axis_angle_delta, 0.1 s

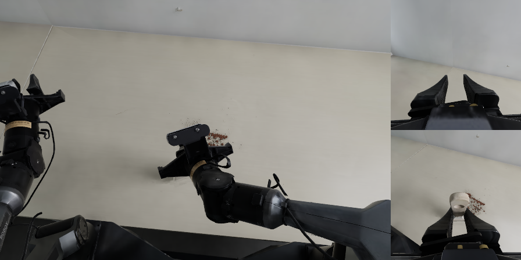R 217 51 184, 64 31 -70, 43 -90 0, 23. L 304 429 279, 91 38 -16, 39 -92 1, 35. Camera -24 17 790, 43 3 -90, 9 -100 1

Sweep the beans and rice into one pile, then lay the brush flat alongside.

right position: -3.0 -1.7 -0.2; rotation: 0.05 -0.20 -0.98 17.7; gripper: 0.0
left position: 0.0 0.0 0.0; gripper: 3.6
